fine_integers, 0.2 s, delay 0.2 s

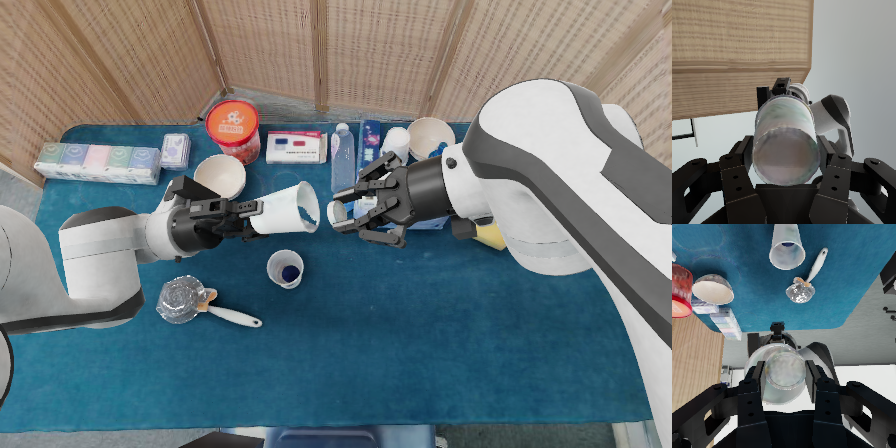R 467 26 346, -10 82 -57, -99 -11 2, 35. L 463 148 305, 12 -90 41, -7 40 91, 55. Camera 249 16 858, 36 4 -93, 13 -99 1
46750,2613,34611,-17441,15718,9278,3548,46265,14816,30469,11476,696,1362,5475

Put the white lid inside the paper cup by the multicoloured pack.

46421,2001,36837,-16916,15219,9657,0,45036,12687,31396,10575,582,1023,5489
